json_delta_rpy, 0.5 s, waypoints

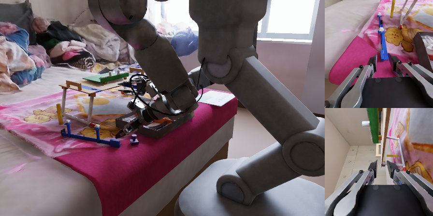R 446 149 153, 69 72 0, 0 0 -100, 29. L 210 370 55, 74 24 -62, 31 -95 0, 31. Camera -461 948 466, 59 -73 -33, -78 -63 0

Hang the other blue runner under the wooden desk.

{"right": {"grip": 0.30}, "left": {"position": {"x": 20.8, "y": 6.5, "z": -37.3}, "rotation": {"roll": 0.2, "pitch": -1.0, "yaw": -0.1}, "grip": 0.30}}
